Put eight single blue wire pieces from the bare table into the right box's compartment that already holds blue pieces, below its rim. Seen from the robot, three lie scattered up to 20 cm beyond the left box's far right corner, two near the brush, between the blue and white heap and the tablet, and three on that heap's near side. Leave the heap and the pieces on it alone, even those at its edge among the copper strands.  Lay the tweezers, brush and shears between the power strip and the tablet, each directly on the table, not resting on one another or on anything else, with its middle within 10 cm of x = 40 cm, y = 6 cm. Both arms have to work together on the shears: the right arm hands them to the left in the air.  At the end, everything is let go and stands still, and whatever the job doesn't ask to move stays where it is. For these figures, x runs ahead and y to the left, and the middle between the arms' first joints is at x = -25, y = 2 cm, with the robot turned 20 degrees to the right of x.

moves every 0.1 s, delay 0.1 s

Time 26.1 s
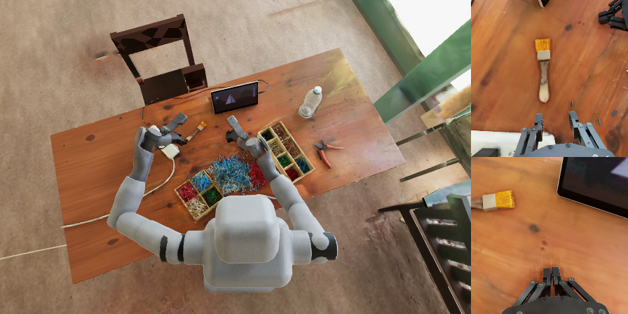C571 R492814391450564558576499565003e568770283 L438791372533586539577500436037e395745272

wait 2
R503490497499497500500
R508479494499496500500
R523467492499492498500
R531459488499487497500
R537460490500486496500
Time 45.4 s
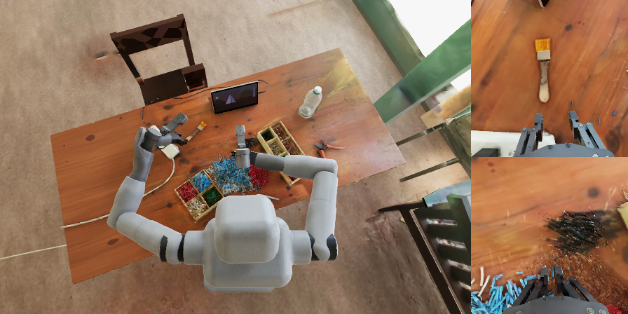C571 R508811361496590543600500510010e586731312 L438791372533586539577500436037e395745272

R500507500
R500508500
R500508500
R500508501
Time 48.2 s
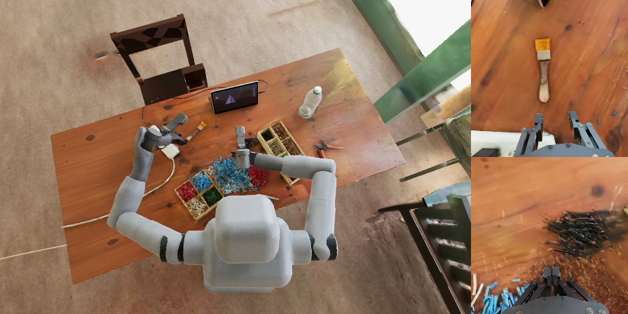C571 R508814361496591541599500511002e587730311 L438791372533586539577500436037e395745272

R513468499501490500500
R520473497501484501500
R527478496500483500500
R528478495500483499500
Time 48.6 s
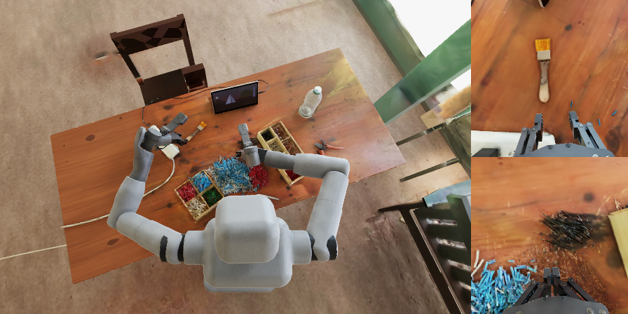C571 R514805359488591540596501528002e596724309 L438791372533586539577500436037e395745272

R528480494501482500500
R528482494501482500500e534488477
R529488493500482499500e530493476
R526491494500483500500
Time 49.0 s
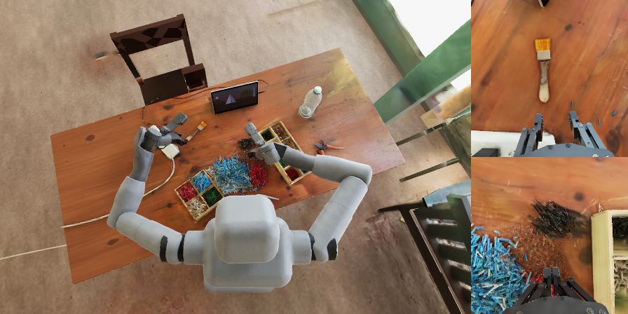C571 R525798357478591535585500553002e611717302 L438791372533586539577500436037e395745272

R527495494499483500500
R528497494499482499500
R529499494500483499500
R529499494500483499500
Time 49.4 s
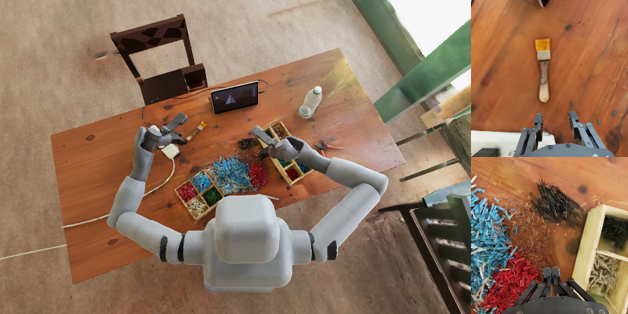C571 R536796354468591526564500577002e620713293 L438791372533586539577500436037e395745272

R529499493499483499500
R529498495500483500500
R529498495500483499500
R529499495500484499500
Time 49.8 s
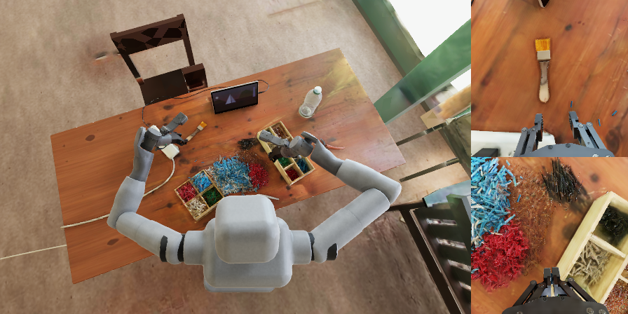C571 R547797350463592515540501592002e625708288 L438791372533586539577500436037e395745272

R528498495501483499500
R529498495500483499500
R528498495500483500500
R528499496501483499500
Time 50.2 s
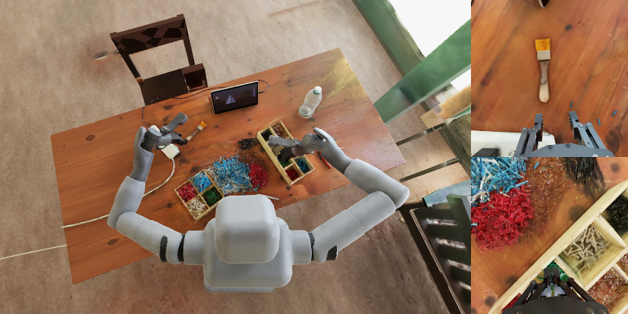C571 R558796348461592505514501599003e627704284 L438791372533586539577500436037e395745272

R528499495501483499500
R527498495500483500500
R528499495500483499500
R528499495501483499500e501503498
